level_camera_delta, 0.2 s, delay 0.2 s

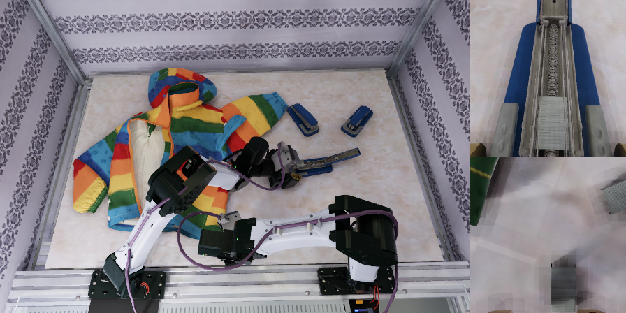R -7 930 228, -7 98 20, 94 0 33, 27. L 178 942 490, 91 38 17, 19 -1 -98, 59. Camera 953, -1 87 49, 100 1 0

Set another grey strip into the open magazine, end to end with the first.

R509513502498502497501 L500500500500500500485
